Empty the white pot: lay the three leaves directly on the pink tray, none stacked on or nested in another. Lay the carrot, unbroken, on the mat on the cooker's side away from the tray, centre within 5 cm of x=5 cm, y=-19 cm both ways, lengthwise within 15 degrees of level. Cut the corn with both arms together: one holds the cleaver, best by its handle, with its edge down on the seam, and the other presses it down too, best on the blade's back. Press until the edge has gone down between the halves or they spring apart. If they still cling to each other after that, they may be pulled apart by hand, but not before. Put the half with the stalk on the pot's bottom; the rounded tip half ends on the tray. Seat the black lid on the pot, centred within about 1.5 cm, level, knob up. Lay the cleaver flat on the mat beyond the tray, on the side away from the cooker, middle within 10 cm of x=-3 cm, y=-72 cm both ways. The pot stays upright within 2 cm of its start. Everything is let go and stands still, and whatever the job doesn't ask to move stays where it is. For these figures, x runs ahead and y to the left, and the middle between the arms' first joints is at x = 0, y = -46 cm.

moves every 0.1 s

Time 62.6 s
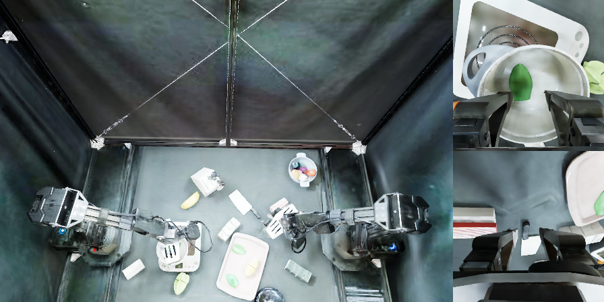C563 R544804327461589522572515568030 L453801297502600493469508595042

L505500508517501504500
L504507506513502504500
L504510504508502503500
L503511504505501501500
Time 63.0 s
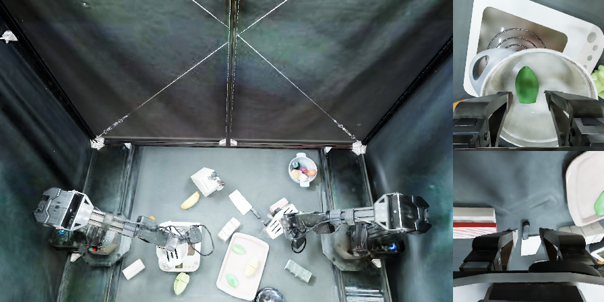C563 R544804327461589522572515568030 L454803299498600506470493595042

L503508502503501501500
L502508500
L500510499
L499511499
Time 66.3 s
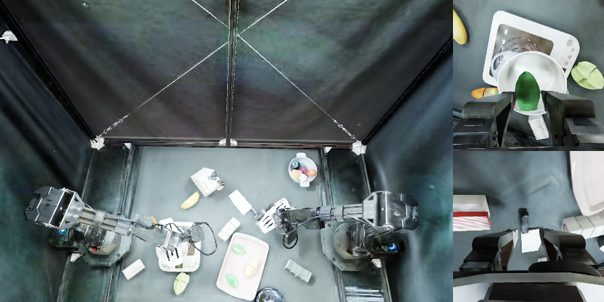C563 R538805332462589524576515564030 L458784298498600508472492596032

R491500508500502500500 L530478491499507499500
R491499508500503501500 L534490491499507500500
R492500508 L539499490499508500500
R490500508500502501500 L541503489498509499500
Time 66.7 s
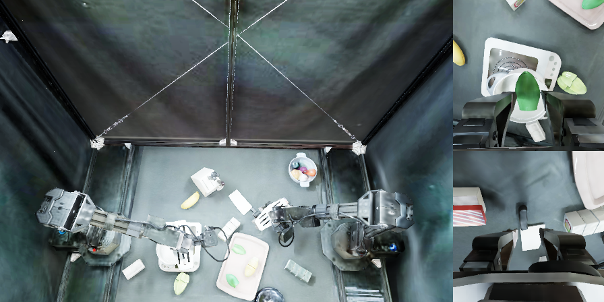C563 R535805335463589525577515562030 L469780295499600506481494598032

R494500506 L542505489498509499500
R496499503 L544507489498509499500
R497499501 L543508490498509499500
R497498501 L541511491498508499500
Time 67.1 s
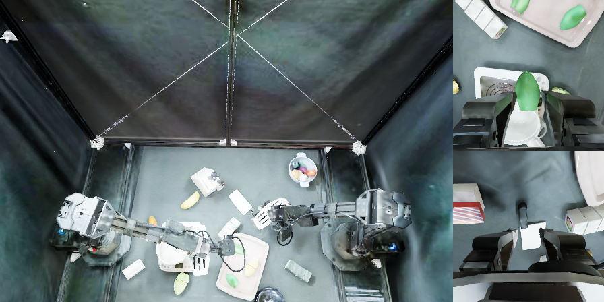C563 R534805335463590525578515561030 L482783290500600504493496600032

R498499501 L541514492498508499500
R498498501 L540516493499507499500
R498498501 L540518494499507499500
R498498501 L540518494498507499500
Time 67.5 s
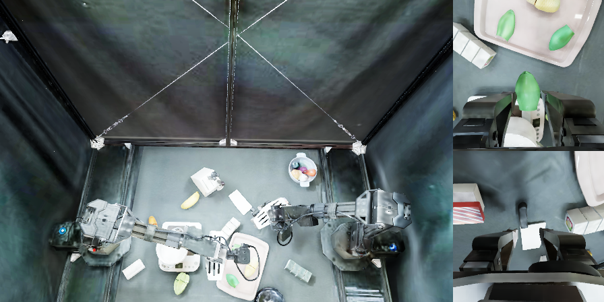C563 R534805335463589525578515561030 L495789287500600502503498600032

R498499501 L539518494498507500500
R498499501 L538520495498506500500
R498498501 L537522494499506499500
R498498501 L535522495499506499500
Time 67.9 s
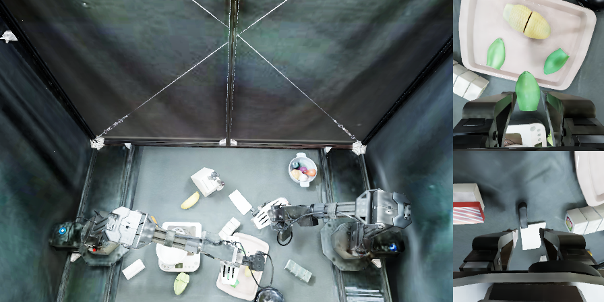C563 R534805336463589525578515561030 L507797284499600501512500599032

R498498501 L524512498499504498500
L515513499
R498499501 L511516501
R498499502 L510517502
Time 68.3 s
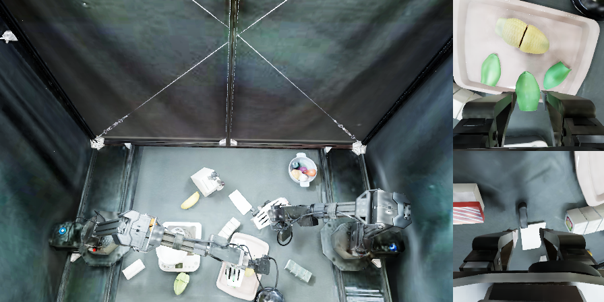C563 R534805336463589525578515561030 L511803283499600500514500599032

R499499501 L507516501
L506513502
R498499500 L504508502
R498498501 L503508502
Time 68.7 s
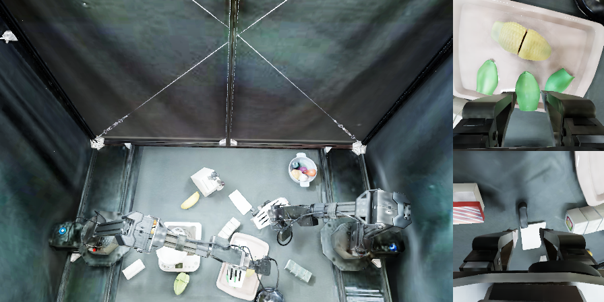C563 R534805336463589525578515561030 L512807283500600500514500599032

R499499501 L502508503
L502510503
R498499500 L502510502
R499499501 L501510503
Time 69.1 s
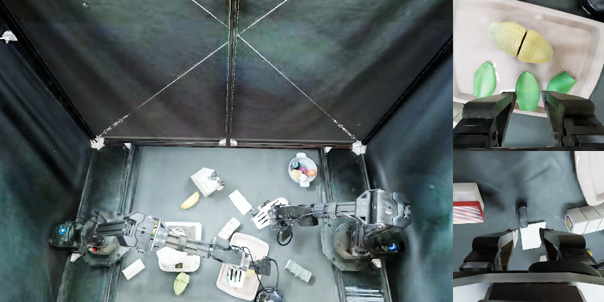C563 R534805336463589525578515561030 L512810283500600500514500599032

R499499501 L501508503
L501504503500501500514
R498499500 L502502503500500500510
L501501504500500500505
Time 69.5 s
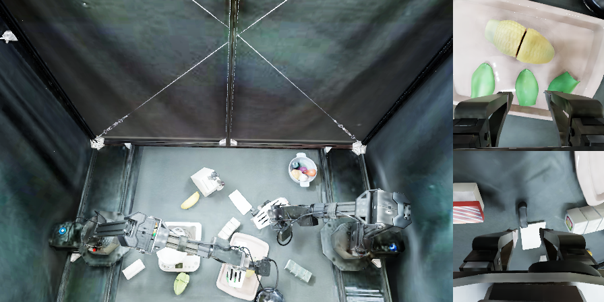C563 R534805336463589525578515561030 L512811283500600500515500599041

R499498501 L501501503
R498499500 L502499503
R499499501 L502500503
R499499501 L502499502
L502499502
L502500503
L502500503
L502500503
R498499500 L502500502
L502499503
L502499503
L502500503
L501501503
L503499503
L502499502
L502500503
L502499503
L502500503
L502499503
L502500502
L502500502
L502499503
L501500502
L502499502
L501500503
L502499501
L502500502
L501501502
R500502501 L501500502
R501506500 L502499503
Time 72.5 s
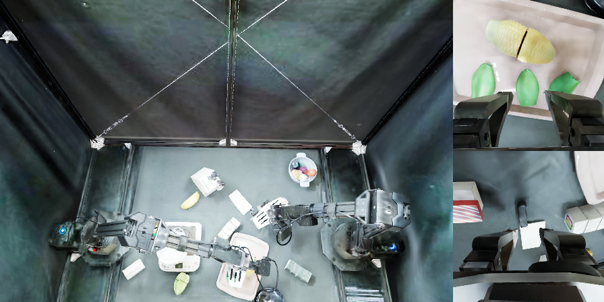C563 R534805336463589525578516561030 L512811283500600500515500599041

R501508500 L501501502
R502509499 L501500502
R503511499 L501500502
R505512498 L502499502
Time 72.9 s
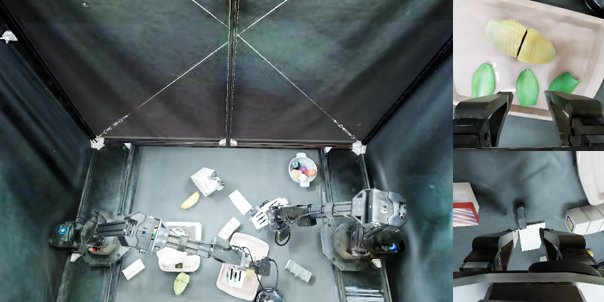C563 R533808336462589525578516560030 L512811283500600500515500599041

R505510498 L502499502
R505510499
R506511498
R506510498
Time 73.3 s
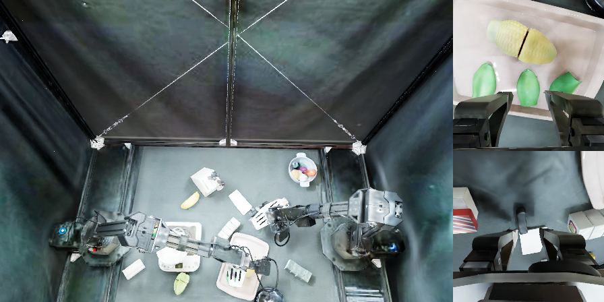C563 R533810336462589525578516560030 L512811283500600500515500599041

R507510498
R507511498
R507509498
R507509498
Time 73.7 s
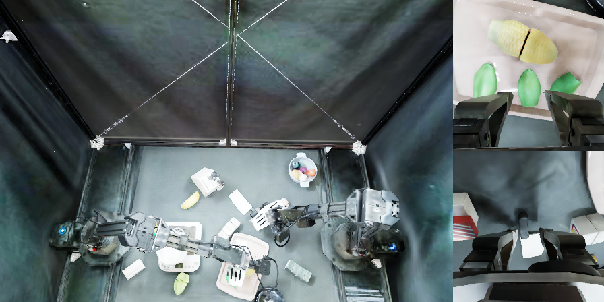C563 R533812336462589525578516560030 L513811284500600500515500599041

R507510498
R506512498
R506512498
R500500500500500500500
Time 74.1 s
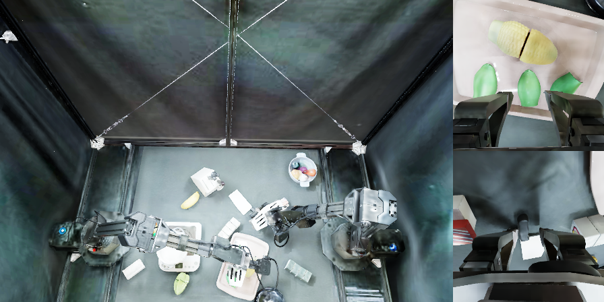C563 R533813336461588526578517560030 L513811284500600500515500599041

R500500500
R502502500
hold
R503503500500500500493
